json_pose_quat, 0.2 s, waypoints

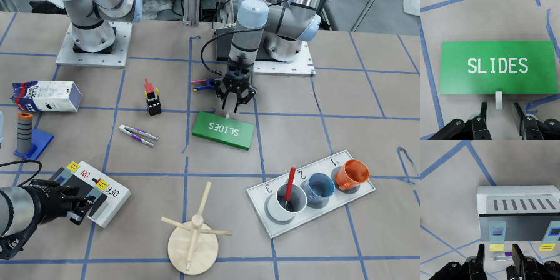R 670 -238 150, -43 26 -87, -51 -86 0, 41. L 329 135 55, 26 -8 -96, -29 -96 0, 37. Camera 881 -1 772, -51 8 -86, 2 100 8
{"right": {"position": [0.670, -0.238, 0.150], "rotation": [0.068, -0.931, 0.258, 0.250], "gripper": 0.041}, "left": {"position": [0.329, 0.135, 0.055], "rotation": [0.019, 0.980, -0.144, 0.136], "gripper": 0.037}}

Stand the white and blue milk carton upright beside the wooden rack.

{"right": {"rotation": [0.067, -0.931, 0.259, 0.248], "gripper": 0.040}, "left": {"position": [0.328, 0.136, 0.066], "rotation": [0.020, 0.980, -0.144, 0.136], "gripper": 0.036}}
